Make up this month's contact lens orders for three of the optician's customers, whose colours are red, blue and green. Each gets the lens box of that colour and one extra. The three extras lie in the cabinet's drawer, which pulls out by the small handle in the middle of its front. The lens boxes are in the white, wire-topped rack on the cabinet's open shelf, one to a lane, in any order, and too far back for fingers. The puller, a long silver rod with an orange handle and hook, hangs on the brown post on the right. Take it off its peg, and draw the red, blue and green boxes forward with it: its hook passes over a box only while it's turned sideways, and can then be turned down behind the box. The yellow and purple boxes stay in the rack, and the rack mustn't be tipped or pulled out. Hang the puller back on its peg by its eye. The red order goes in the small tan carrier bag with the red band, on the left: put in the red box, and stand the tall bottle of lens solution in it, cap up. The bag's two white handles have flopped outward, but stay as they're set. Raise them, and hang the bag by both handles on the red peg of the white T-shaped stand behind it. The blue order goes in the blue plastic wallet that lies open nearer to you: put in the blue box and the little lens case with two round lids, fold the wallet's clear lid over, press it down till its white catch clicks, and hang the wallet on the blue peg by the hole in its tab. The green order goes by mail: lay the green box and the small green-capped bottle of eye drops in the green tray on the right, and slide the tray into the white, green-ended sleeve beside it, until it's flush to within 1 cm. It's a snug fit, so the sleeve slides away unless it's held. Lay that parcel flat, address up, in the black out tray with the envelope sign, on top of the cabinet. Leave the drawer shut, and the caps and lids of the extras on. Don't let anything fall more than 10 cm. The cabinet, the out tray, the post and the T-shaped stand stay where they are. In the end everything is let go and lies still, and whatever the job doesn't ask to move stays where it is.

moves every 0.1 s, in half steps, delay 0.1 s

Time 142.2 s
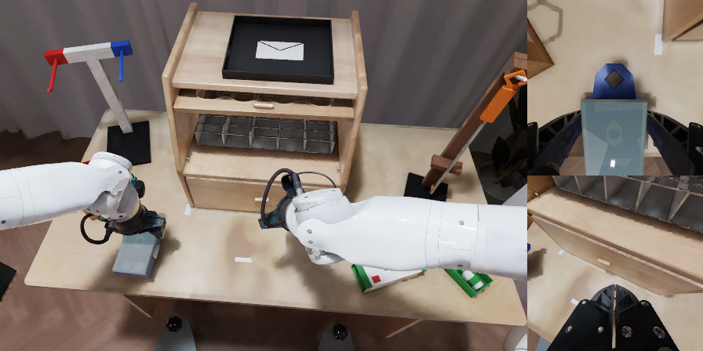C556 R512671341479581555594500535000e590582277 L427696333500600503600501490078e392582282

L502494502
hold
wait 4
R510502497498500500540 L501492508506500500490
R522504496498500498540 L499486516512498499490
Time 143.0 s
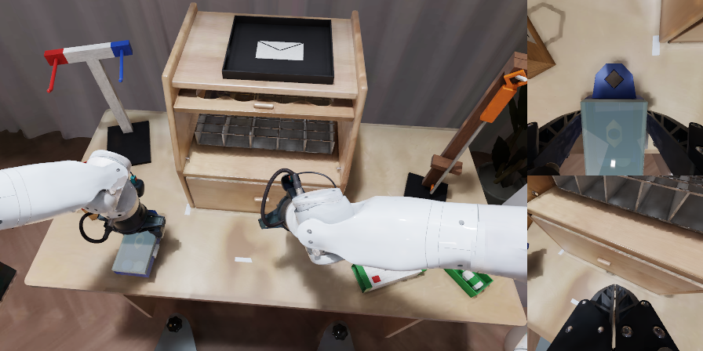C556 R513671341479581555594500535006e591582276 L427695334500600504600500490078e391581281

R543508491496498496540 L498474532522496500490
R557512486492496497540 L495464546530496502490
R569512487492498497531 L497458550532496502490
R569512487494498496515 L497458548532494502490
